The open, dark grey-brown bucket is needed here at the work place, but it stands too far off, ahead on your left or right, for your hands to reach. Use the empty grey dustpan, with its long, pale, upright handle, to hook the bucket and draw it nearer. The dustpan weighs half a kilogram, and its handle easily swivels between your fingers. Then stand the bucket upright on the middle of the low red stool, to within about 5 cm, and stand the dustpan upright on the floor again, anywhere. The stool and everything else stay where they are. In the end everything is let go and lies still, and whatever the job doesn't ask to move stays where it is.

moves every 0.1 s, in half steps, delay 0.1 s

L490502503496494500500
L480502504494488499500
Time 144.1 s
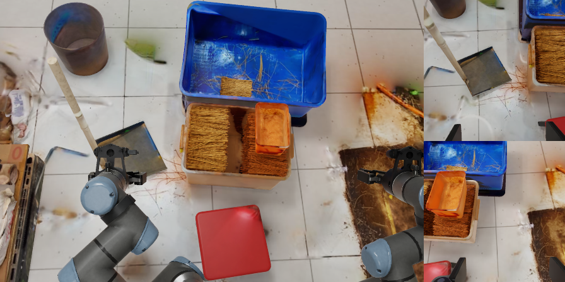C567 R635780347498585552600502500088 L452785343499589546600500502088

L451506514486470499500
L426506522478454498500
L403508530472438498500
L389510535466426495500
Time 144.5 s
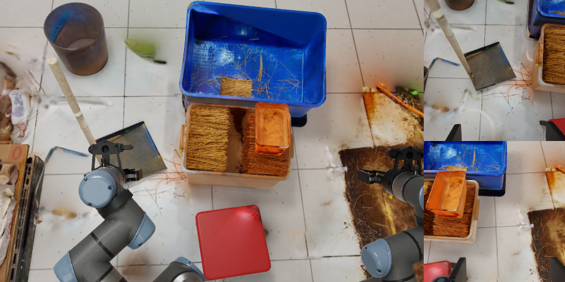C567 R635780347498585552600502500088 L447786344495591541599500512088

L382510540465420491500
L378512544465418489500
L379514548465416485500
L381514552465416483500
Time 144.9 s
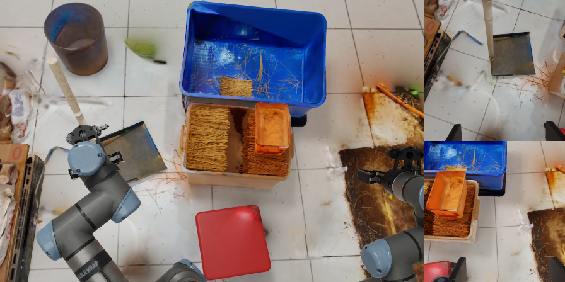C567 R635780347498585552600502500088 L434788348488596524590500543088

L385514556468414479500
L386514560468414475500
L390514567470414473500
L392516571472414472500
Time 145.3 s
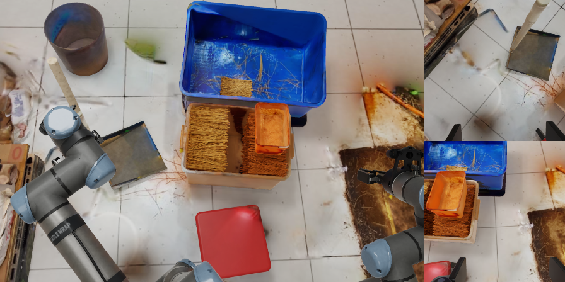C567 R635780347498585552600502500088 L420789355491599507570501571088

L397516577477414468500
L401516582479414466500
L406518588483414464500
L410518595485414463500
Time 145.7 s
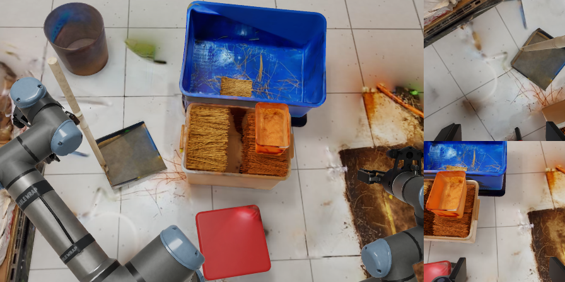C567 R635780347498585552600502500088 L407791364504600496541502591088

L415518603489414461500
L420518610493414461500
L426518618497414462500
L431518627499414460500
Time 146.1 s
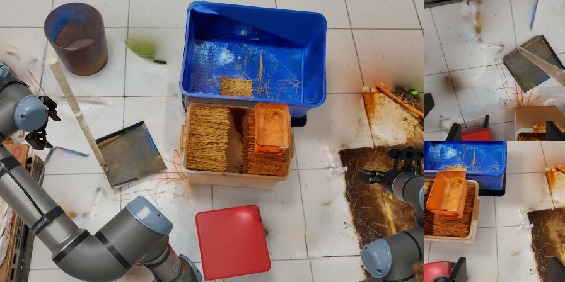C567 R635780347498585552600502500088 L397793376522598495507503600088

L439516631503418462500
L444516636505420462500
L456514617507434470500
L466512595506446476500
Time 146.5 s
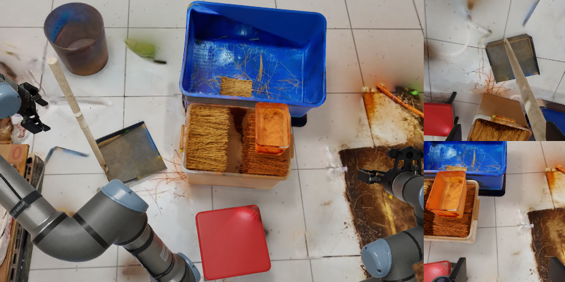C567 R635780347498585552600502500088 L390795391537593507473504596088

L476508564505464484500
L485504539503478490500
L490502521503488494500
L493502511502494498500
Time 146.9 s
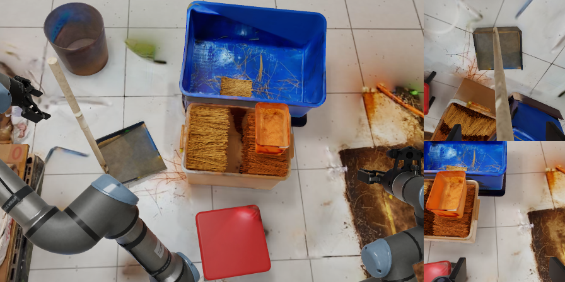C567 R635780347498585552600502500088 L387796400542590515457505590088

L496502506
L496502504
hold
hold
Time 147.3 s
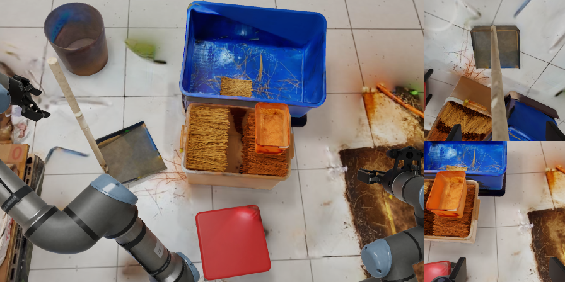C567 R635780347498585552600502500088 L386796401542589517455505589088

hold
hold
L515504507500500500487
L533512513498500500487
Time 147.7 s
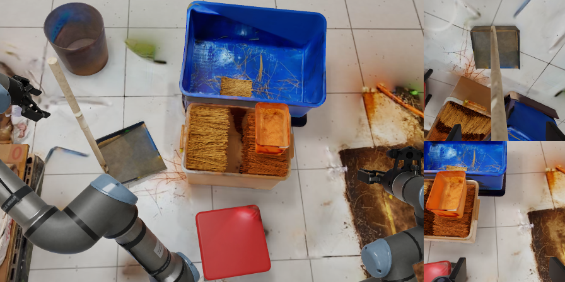C567 R635780347498585552600502500088 L386796401542589517455505589088

L568524528498500498467
L597534540498500498467
L606536547498500500477
L608534549500500500481
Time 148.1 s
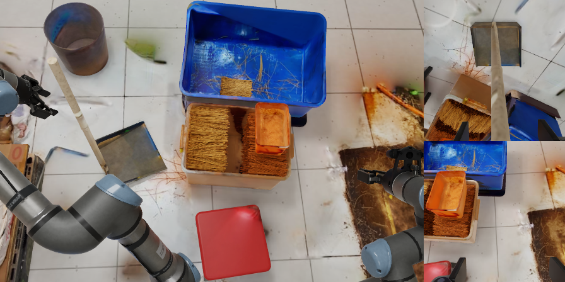C567 R635780347498585552600502500088 L392799404542589516455505589069

L587526540500500500493
L566518530
L542510520500500500460
L525506510500500500460
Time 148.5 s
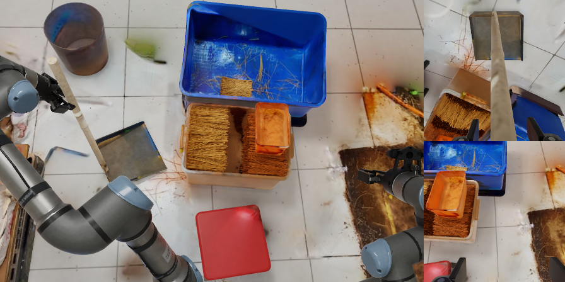C567 R635780347498585552600502500088 L403802409542589516455505589055

L514502505500500500460
L508502503
L504500502500500500460
L504500502500500500471
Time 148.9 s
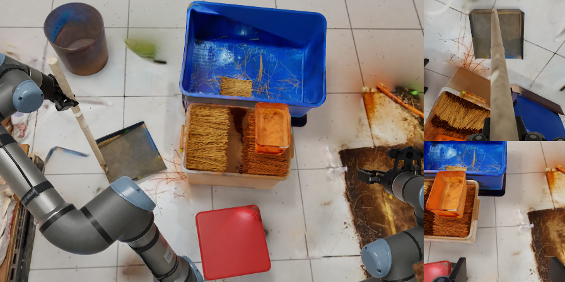C567 R635780347498585552600502500088 L405803410542589516454505589030

L504500502500500500471
L502500502500500500471
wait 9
L506484501500504502490
L514470501498508502490
L538432499495520510490
